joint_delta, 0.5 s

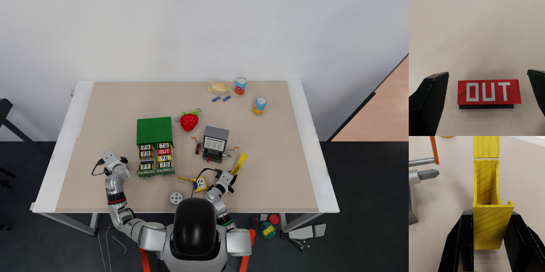R joints -14 -2 25 -12 18 24 -69, 320 -149 48, 78 -57 -27, -58 -81 4, 24. L joints -29 50 23 6 -80 64 58, 324 394 88, 54 52 -66, 69 -73 -2, 72. Camera -108 -15 1107, 51 1 -86, 5 -100 2

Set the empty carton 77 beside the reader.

R477509514544507467483496 L500500500500500500500501
